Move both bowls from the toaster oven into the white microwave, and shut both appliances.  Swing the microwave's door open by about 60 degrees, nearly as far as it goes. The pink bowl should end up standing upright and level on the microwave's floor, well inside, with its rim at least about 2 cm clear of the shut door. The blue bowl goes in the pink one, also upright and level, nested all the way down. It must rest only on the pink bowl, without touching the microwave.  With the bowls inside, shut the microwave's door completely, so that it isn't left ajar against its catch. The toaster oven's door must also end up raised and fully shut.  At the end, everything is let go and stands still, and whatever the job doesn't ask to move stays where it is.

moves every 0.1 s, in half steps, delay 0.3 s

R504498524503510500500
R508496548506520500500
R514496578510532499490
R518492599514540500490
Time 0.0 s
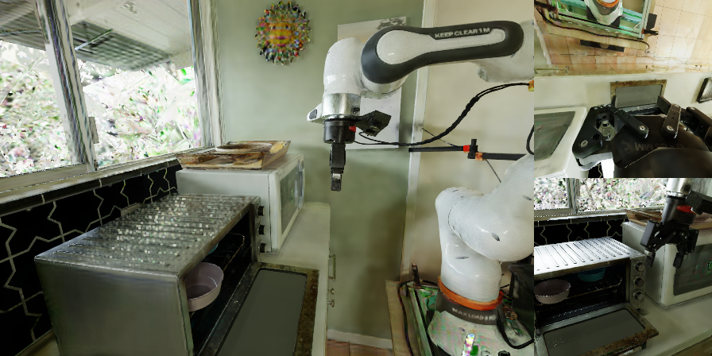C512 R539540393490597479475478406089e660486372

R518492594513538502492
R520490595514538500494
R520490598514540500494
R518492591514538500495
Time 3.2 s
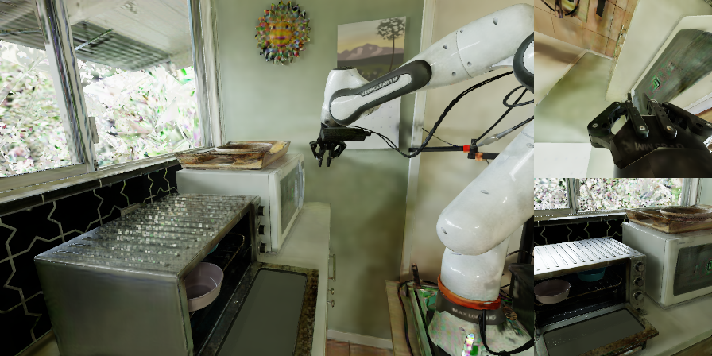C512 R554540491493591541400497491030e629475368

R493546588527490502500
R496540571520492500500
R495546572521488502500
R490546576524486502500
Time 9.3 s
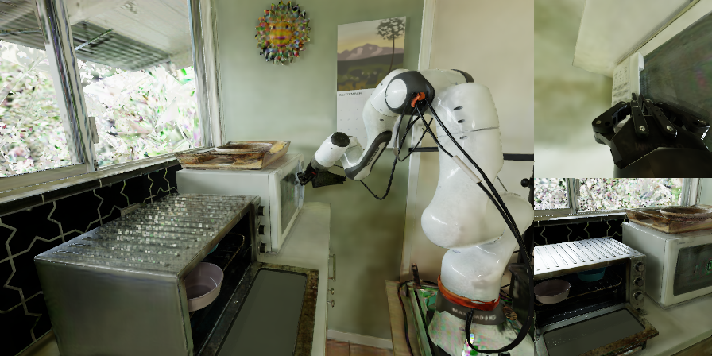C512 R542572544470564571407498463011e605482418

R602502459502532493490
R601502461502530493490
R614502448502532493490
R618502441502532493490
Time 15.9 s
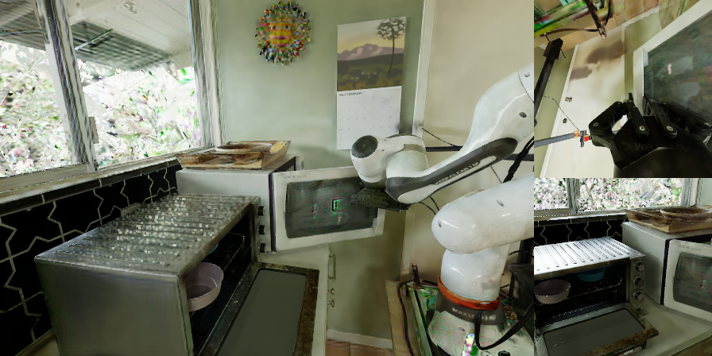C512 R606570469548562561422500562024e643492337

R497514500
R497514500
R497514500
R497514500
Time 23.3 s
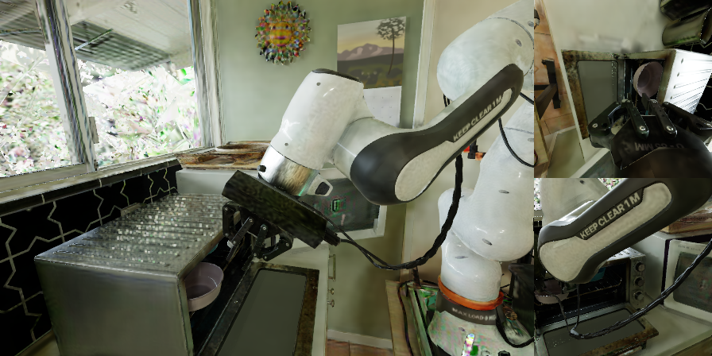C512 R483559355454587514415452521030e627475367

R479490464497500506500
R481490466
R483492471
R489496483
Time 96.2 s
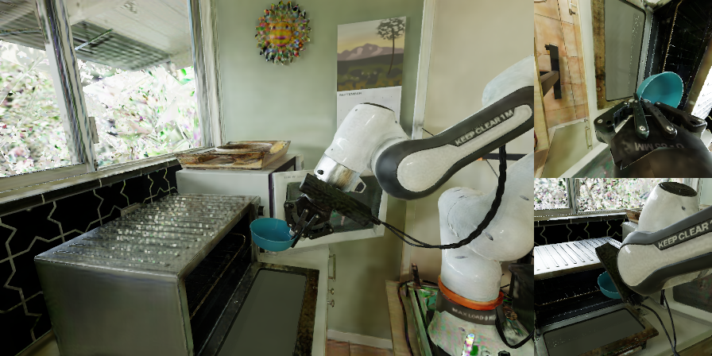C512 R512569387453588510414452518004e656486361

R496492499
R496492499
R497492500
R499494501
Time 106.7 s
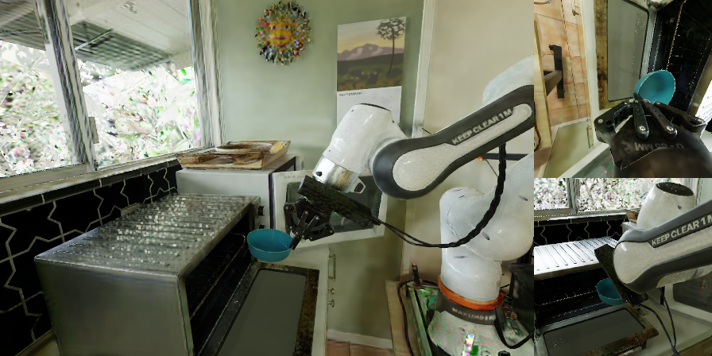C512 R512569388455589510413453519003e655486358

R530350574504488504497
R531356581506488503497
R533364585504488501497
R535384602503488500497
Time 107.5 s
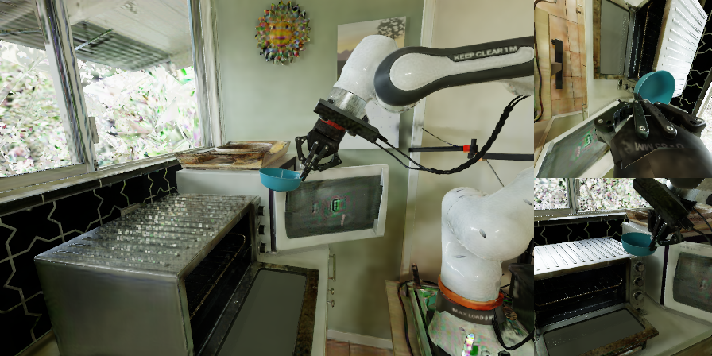C512 R522531408451587507414451514003e664492358

R512486572503490497497
R512492572503490497497
R514496578504490499497
R518498588503490500497
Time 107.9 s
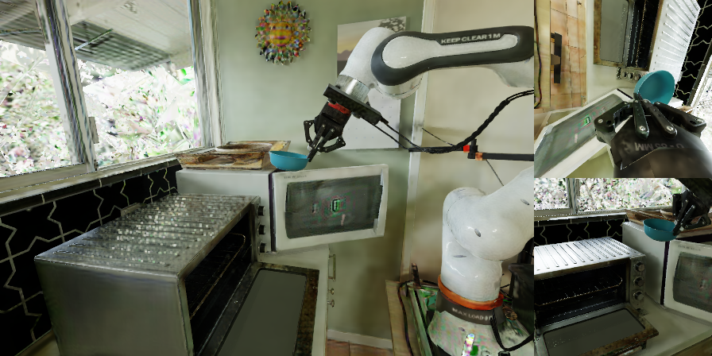C512 R528523424450586505415449512003e663491359

R516498574503492500497
R517498575503492500497
R519498580504492499497
R521496588504490499497
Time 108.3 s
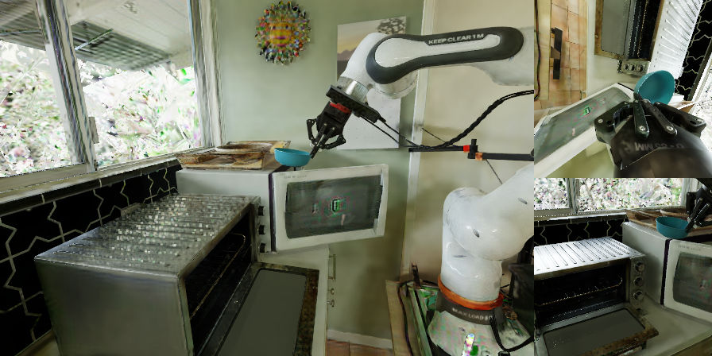C512 R532523435449586504415449510003e661489362

R516496574504492499497
R516496577503492500497
R517498581504490499497
R521498591504490499497
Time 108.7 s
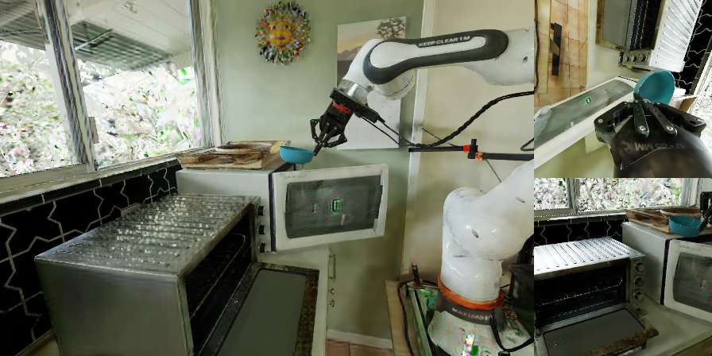C512 R536523446448586504415448509003e660487365

R516498577504490499497
R514496578503492500497
R513496579503490500497
R516494588503490500497
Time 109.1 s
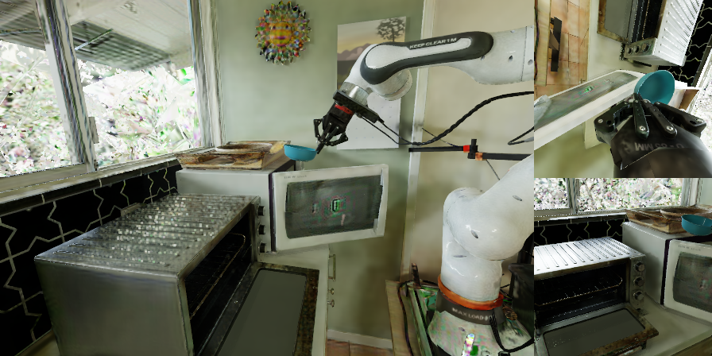C512 R541523458448585503415448508003e657485369

R509494572503490500497
R507494574503490500497
R507492576503488500497
R510492585503488500497
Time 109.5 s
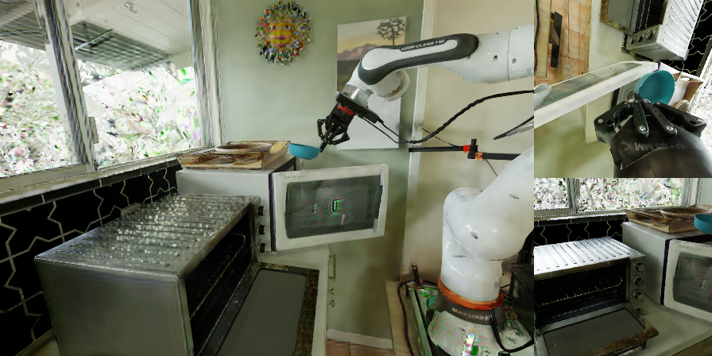C512 R546523470447585503415447507003e654482373

R504492574501490501497
R503494575503490503497
R502498579501488504497
R503500586501488507497
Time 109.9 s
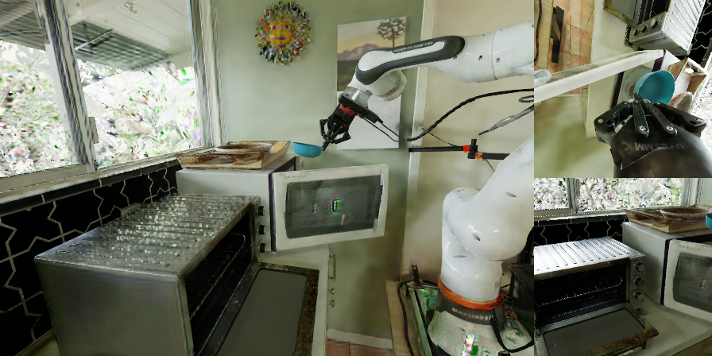C512 R551523481448585503415448506003e650480378

R497498572501490507497
R495514569501490507497e438482543
R492528566503490509497e437482541
R493542573501488510497
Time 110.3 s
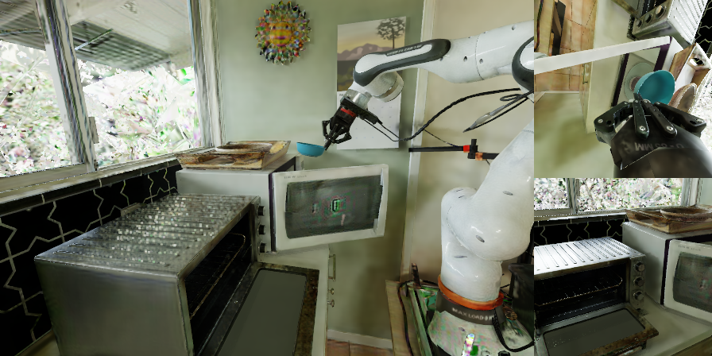C512 R556525492447585502415447505003e646478384

R491536562503490509497
R485548554504492510497
R478558543505494511497
R475572541507494513497
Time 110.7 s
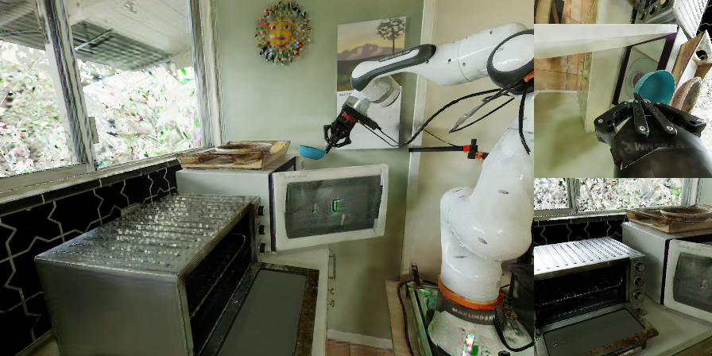C512 R559530501445583500417445503003e641476389

R477564534507494513497
R477574525507496513497
R474580519505496514497
R473590518507498516497
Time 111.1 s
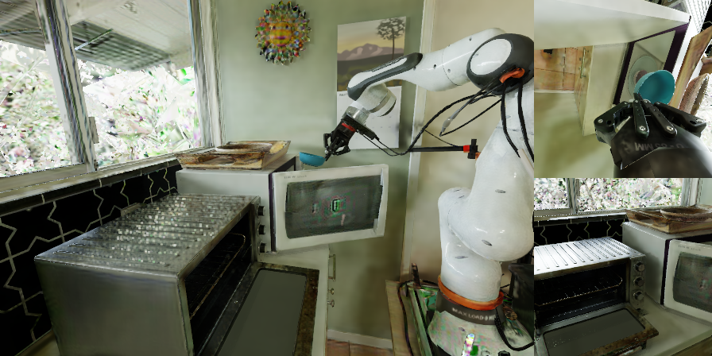C512 R559539507443582498418443502003e636475394

R476576515507498513497
R466576516507498513497
R453576518507498513497
R443582519508500511497
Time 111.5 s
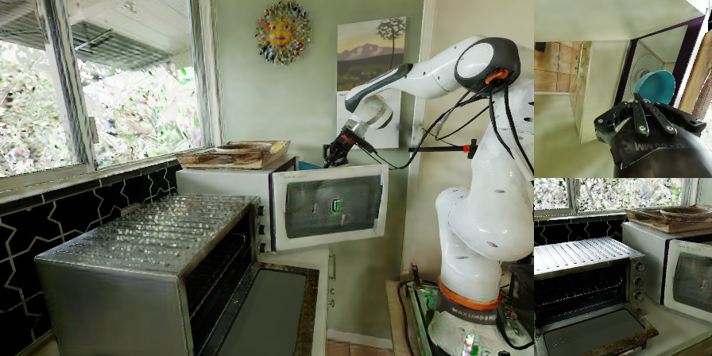C512 R558550508439579497421439501003e632475397

R429582521508500506497
R419576523508500503497
R422564526508500500497
R423554527510502496497
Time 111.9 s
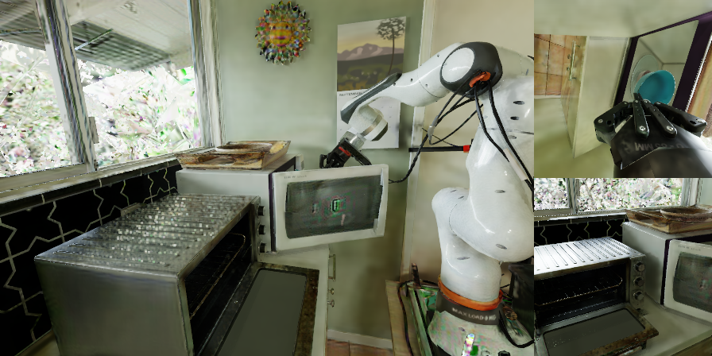C512 R552560509434575496425434501003e625475401

R430542529509502494497
R436532526507500496497
R444526523507500499497
R459520521506500500497
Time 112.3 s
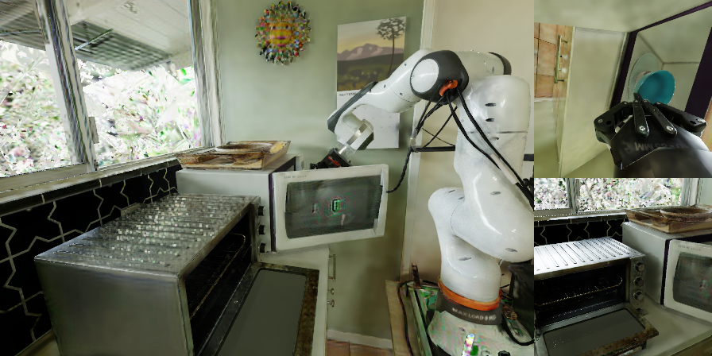C512 R541569509432573496426432501003e610475403

R466518519
R471514517
R474512517
R476512515506500503497
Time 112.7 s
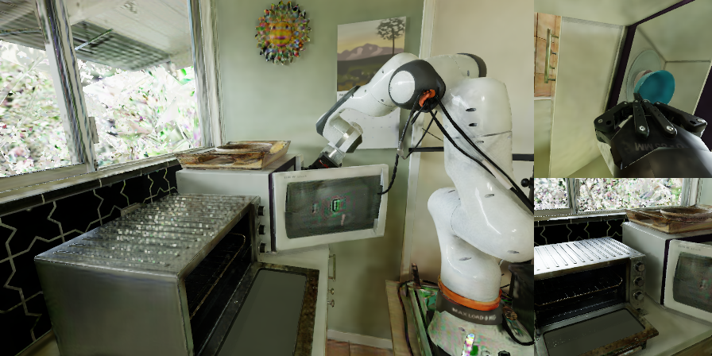C512 R533572510434575497425434500003e599477403

R477512517506500503497
R476512515
R479512515
R484510515
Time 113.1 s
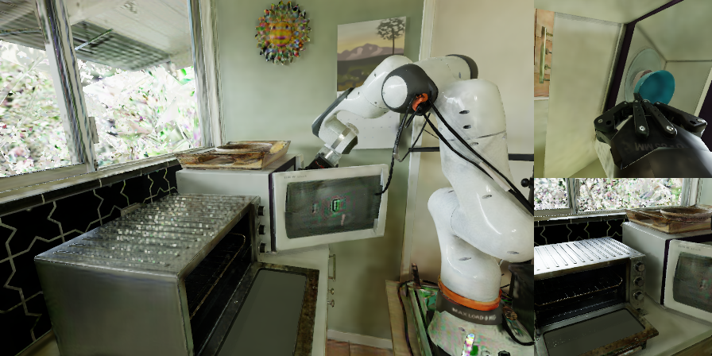C512 R530573511434575497425434500003e595478404

R490508515
R493506515
R494504514504500504497
R496506513
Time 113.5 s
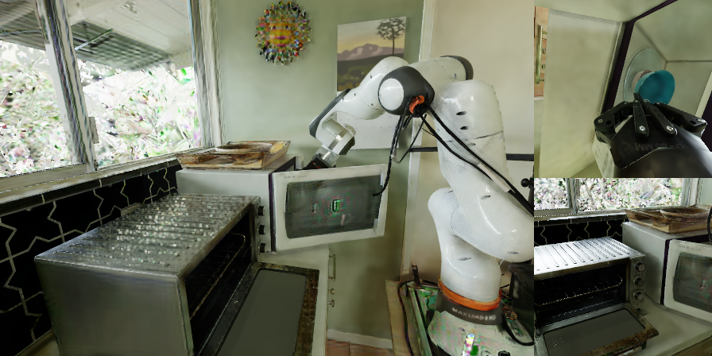C512 R527574511434575497425434500003e592479404

R497504508
R497504503
R497500500
hold
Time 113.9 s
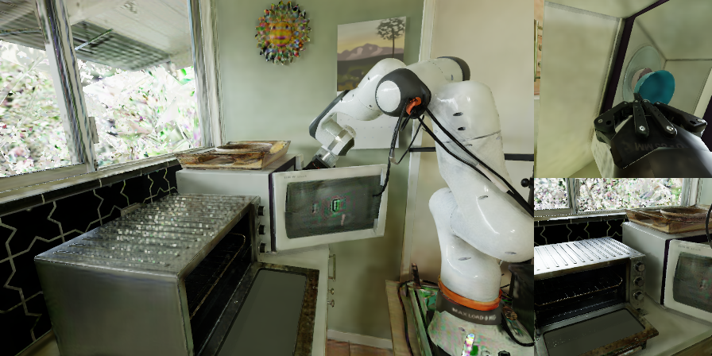C512 R527574512433574499426433499003e591480404

hold
hold
hold
hold
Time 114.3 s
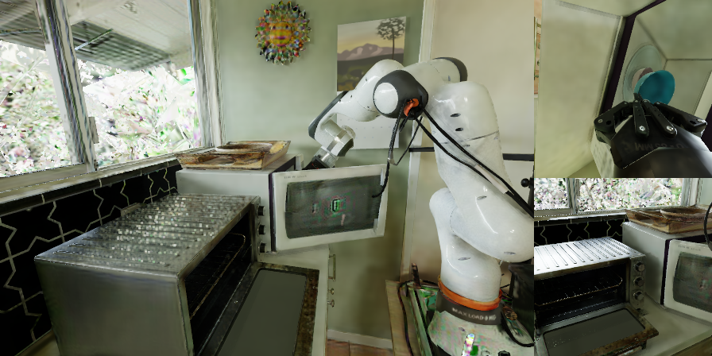C512 R526575513433575499425433498003e590480405

R483506500
R463512499
R446520502
R439528503
R442532506
R446534510502500493497
R459532512502502493497
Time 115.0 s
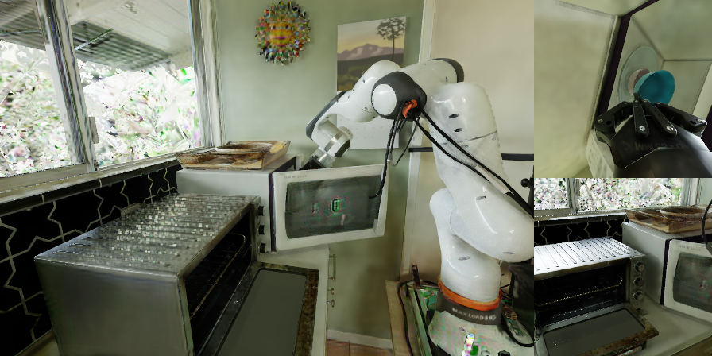C512 R521575512432573498427432499003e588481405

R469528514502502493497
R476526512502504493497
R479524512502504493497
R480524511500504492497
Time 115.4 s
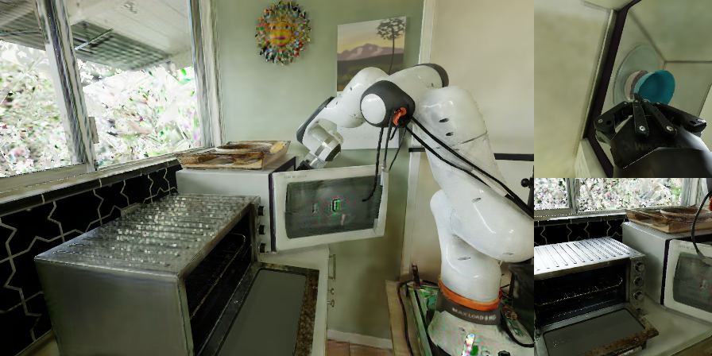C512 R513579511433574497426433497003e581484406

R480524511500506492497
R481520512500506492497
R486516514502506493497
R491508514501506496497
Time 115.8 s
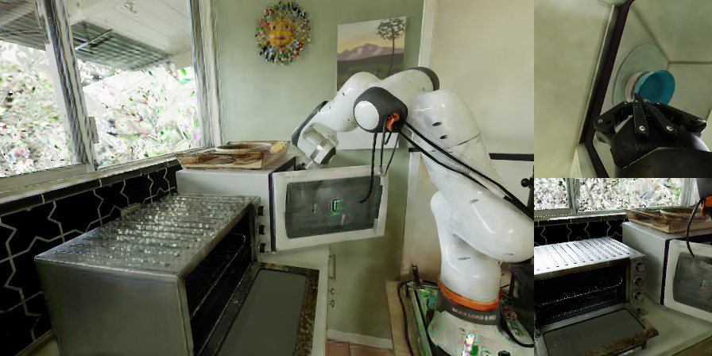C512 R510583511435576497424435496003e577486406

R494504514501508496497
R498500513501508499514
R498498513501508499500
R498498513501506499508
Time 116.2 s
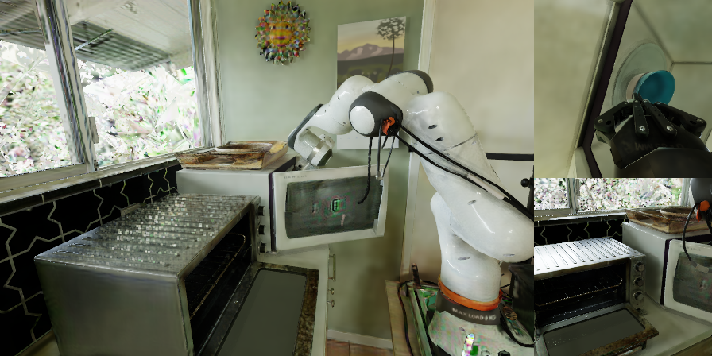C512 R508585511437577496423436496003e575488406

R498500510500506497500
R498502507500504497504
R499500504500504497508
R500500503501502499513
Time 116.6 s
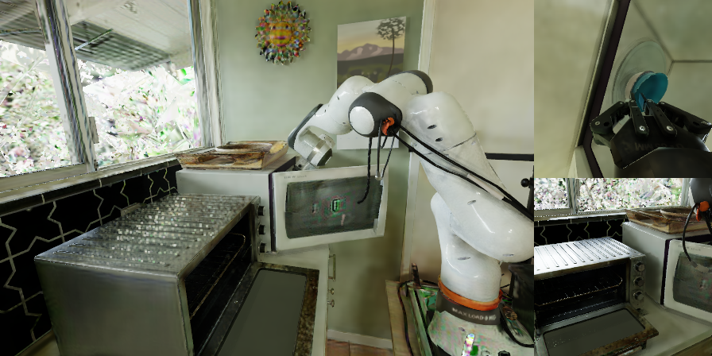C512 R508585512436577497423436497014e575488407

R500500500501500499506
R510486499500500503507
R518474499500498508500
R540462498500500511500
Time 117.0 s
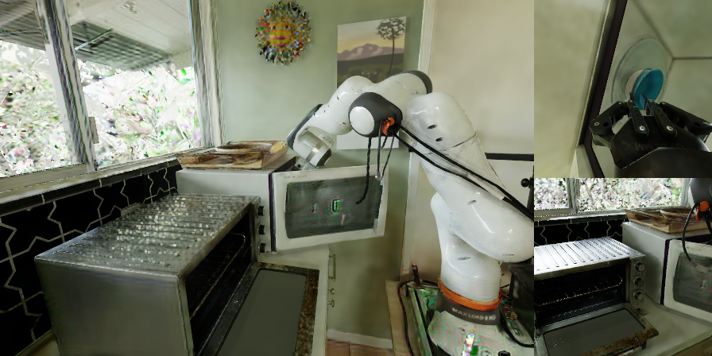C512 R508585513437577499423437499023e575488407

R557450495500500514500
R574450487500500514500
R581458477498498513500
R577468470497496511500
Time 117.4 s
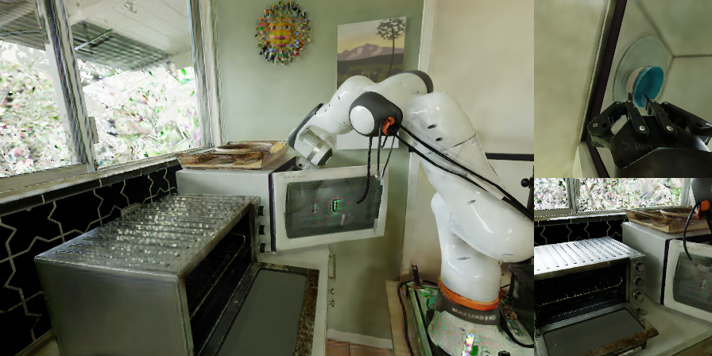C512 R510584515436577500423436500028e576487407

R566476467498494510500
R553484465498492507500
R543488467498492507500
R537492469500494506500
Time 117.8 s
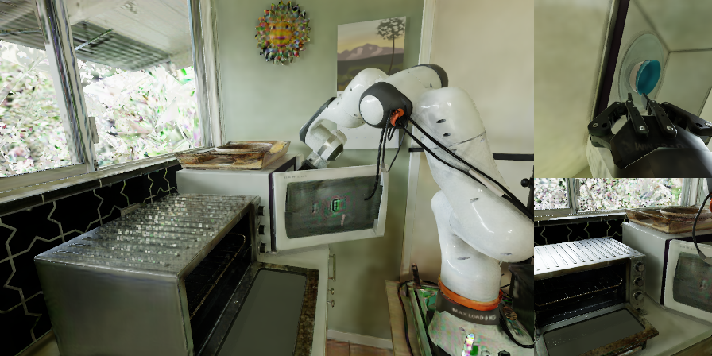C512 R520578517433575503426433502028e583484407

R533492471500494506500
R532494472500494506500
R530494474501494504500
R532494475500494503500
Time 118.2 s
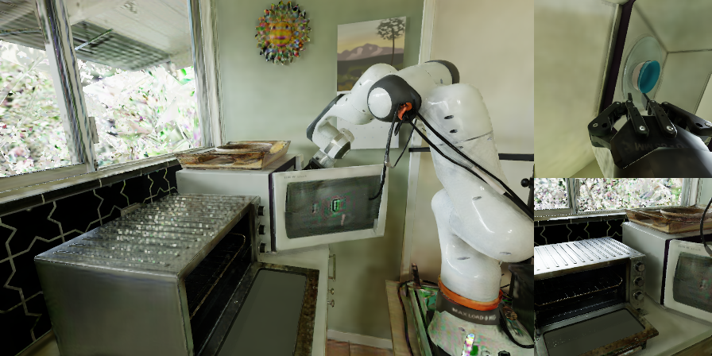C512 R525577516432573503427432503028e588481406

R529496475500494503500
R522496476500494503500
R516498476500494503500
R512500475500494503500
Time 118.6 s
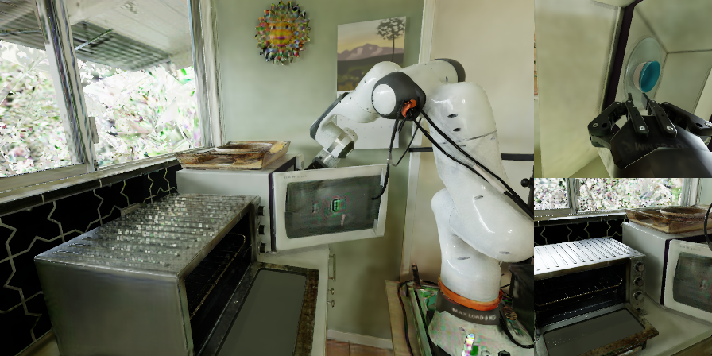C512 R528576516432573503427432503028e590480406

R510502476500494503500
R510502476500494503500
R509500478500494503500
R506498483
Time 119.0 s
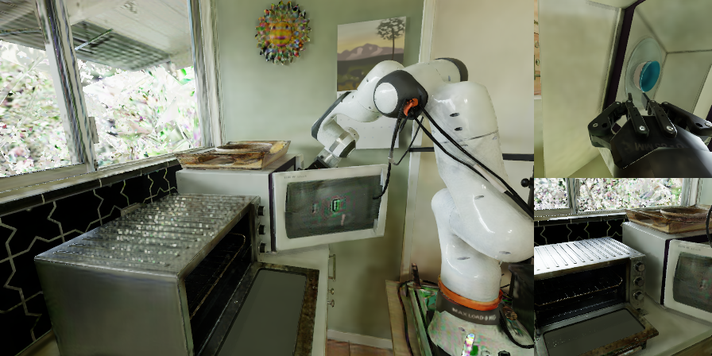C512 R529575516432573503427432503028e591480406

R502496490
R499498496
hold
hold
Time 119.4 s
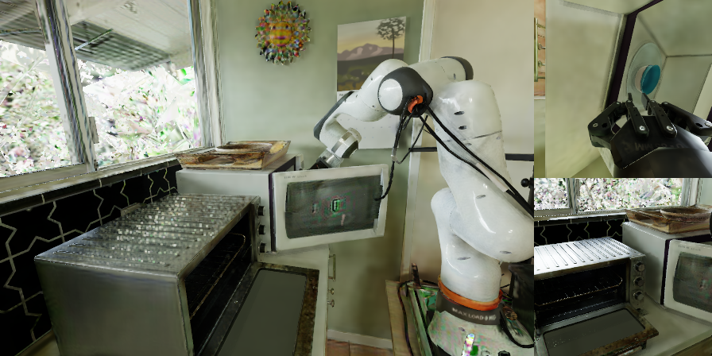C512 R531576513431572501428431501028e594479405

R500504503
R501504504
R501504504
R501504504
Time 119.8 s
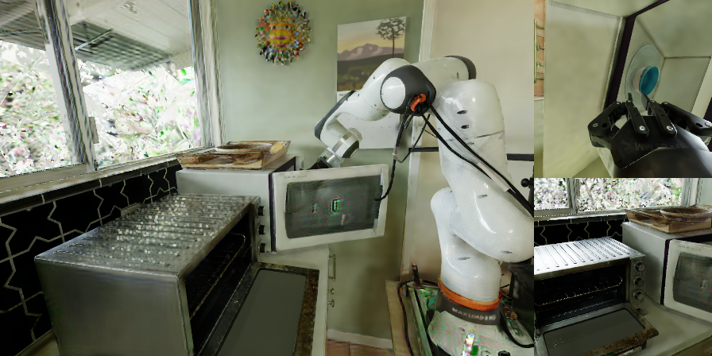C512 R530575512430572501428430501028e595479405

R501504504
R501504504
R501504504
R499502501508494503500
R494502500517488506500
R490502496527480510500
R485500490534476515500
R479496487538472519500
R476492484541470522500
R476488481542468523500
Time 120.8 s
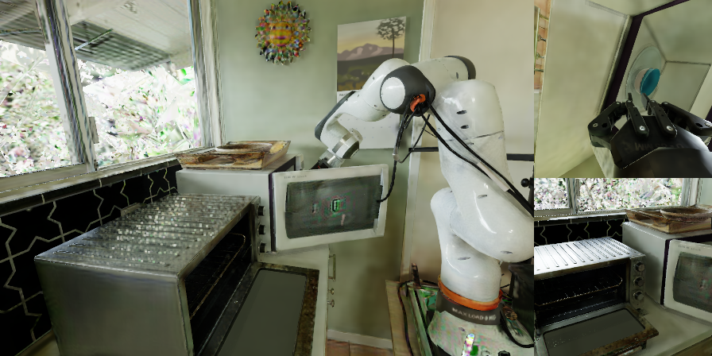C512 R531576512430571501429431489028e595479405

R476486481542468523500
R479484481542470523500
R479482481541470525500
R479482481542468526500
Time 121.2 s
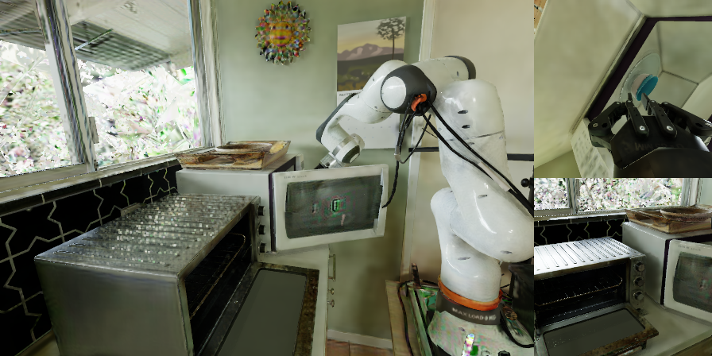C512 R528578511426567503437431463028e595479405

R479480481542466526500
R479480481542466526500
R480482483541466525500
R479484484541468525500
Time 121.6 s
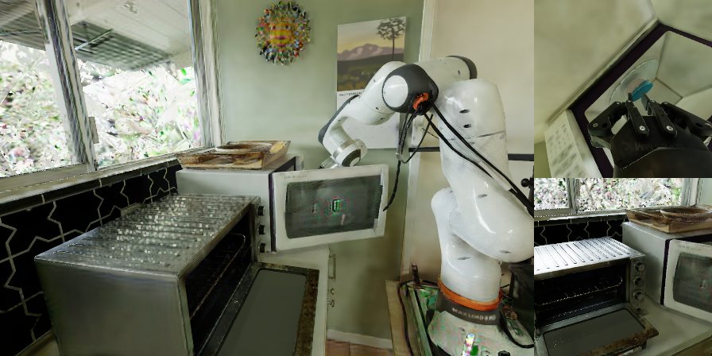C512 R526578508420560503450438439028e596478405

R480488486541468525500
R480492488542468523500
R479494490542468520500
R479494490542468520500
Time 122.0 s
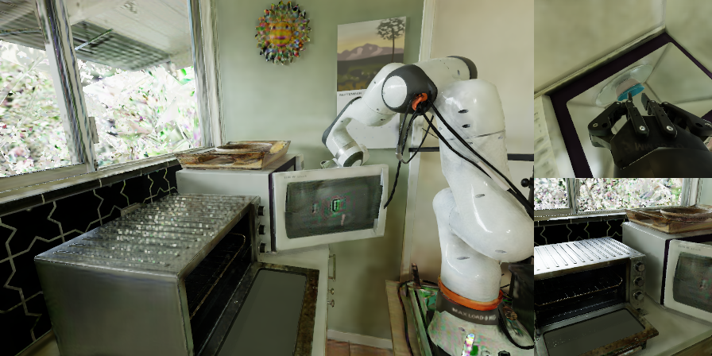C512 R524577505415552500469449420028e596479406

R478494491542466520500
R477492494543466522500
R479492498543468522500
R476490501543468522500
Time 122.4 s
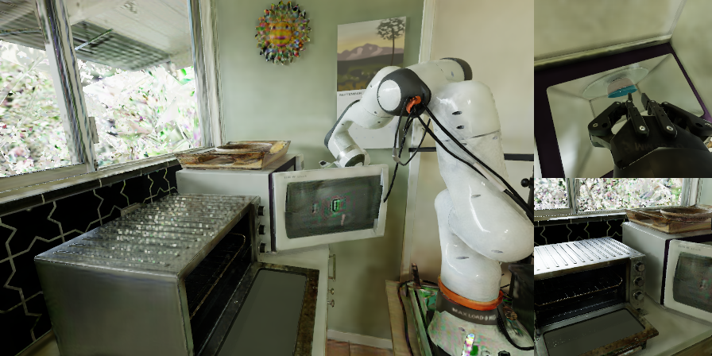C512 R523577502411546495487466407028e594480407

R476490501543468522500
R475490502543466522500
R475490502542466520500
R475492502542468520500
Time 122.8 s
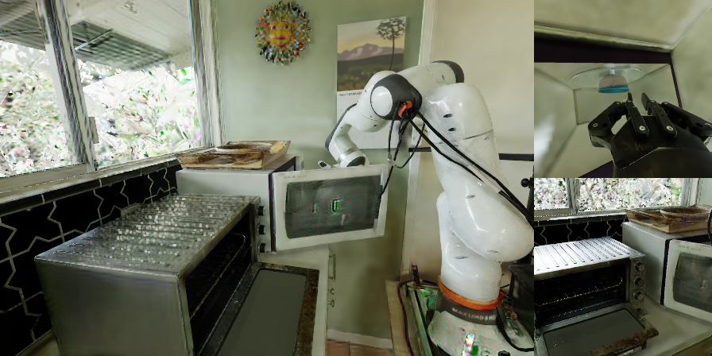C512 R521577499409541488507486401028e590481409

R475492502542468520500
R450492503532474519500
R426494507522482515500
R409494510514490512500
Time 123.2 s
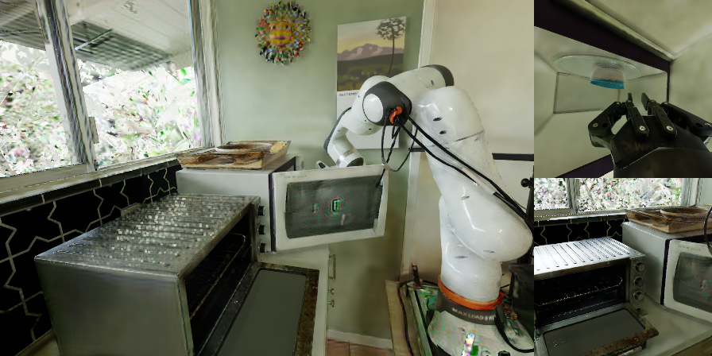C512 R519577497409537480524508403028e587484412

R408494511508494509500
R419496514504498507500
R433500517504500504500
R445502520
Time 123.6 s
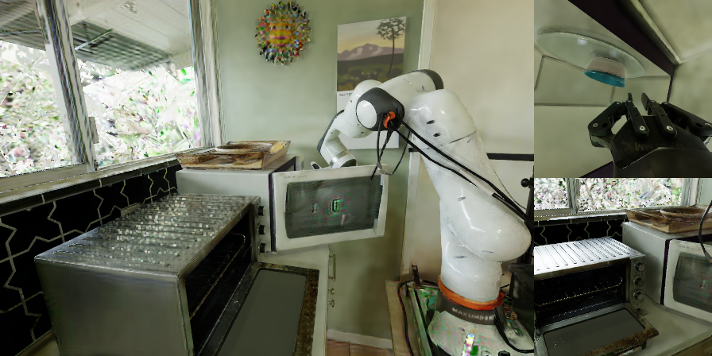C512 R510578495410535476533519407028e583487413

R454500519
R464502521500504506500
R473504521500504506500
R477506519500504506500
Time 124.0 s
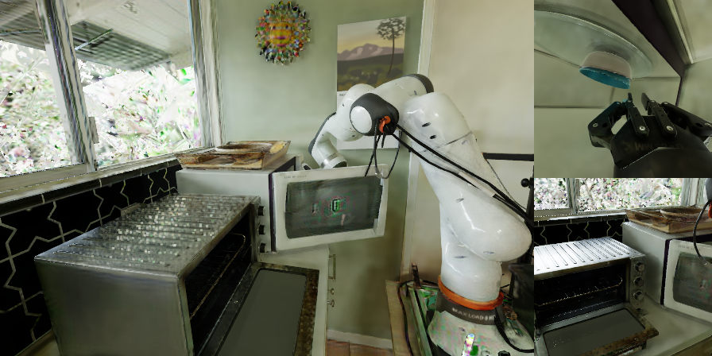C512 R502579495410535474535521409028e579489414

R480508519500504506500
R480508519500504506500
R481506521501502507500
R483500520501502507500
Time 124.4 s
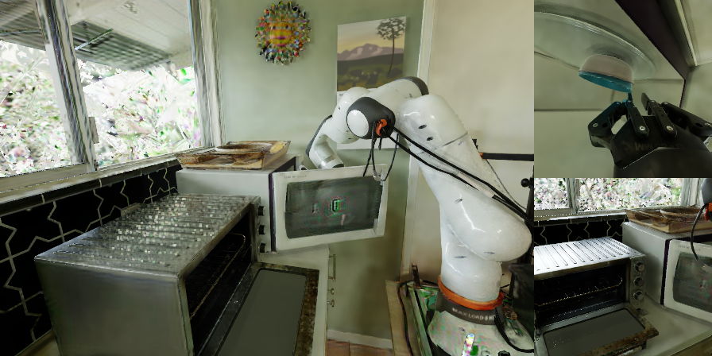C512 R500581496410536474534521408028e577491415

R484494521501502507500
R486490520503502509472
R487486518503502509472
R486486517503502509475
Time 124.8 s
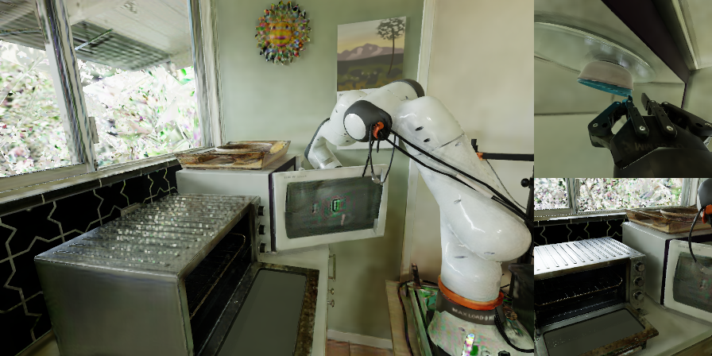C512 R499584496410536475534520408028e575492415

R487486515503502509485
R490490513501502507495
R493494507
R496496504
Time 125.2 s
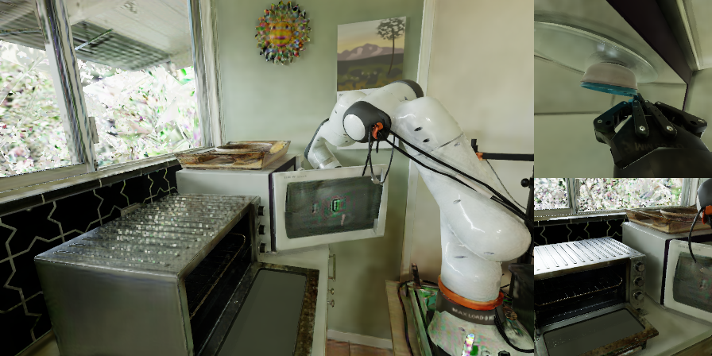C512 R499584497410535475533521408005e575492416

R497496500
hold
hold
hold
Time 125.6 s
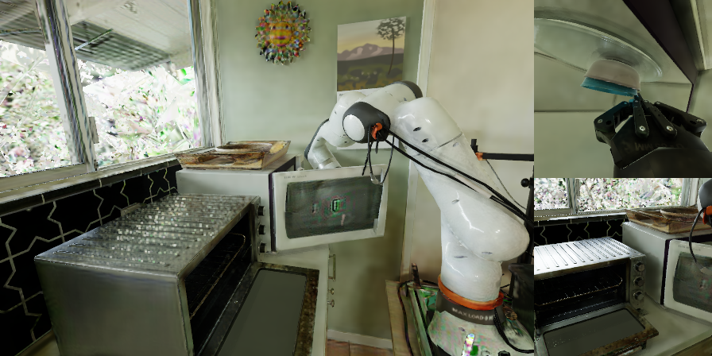C512 R498583498409534476532522408004e575493417

hold
hold
hold
hold
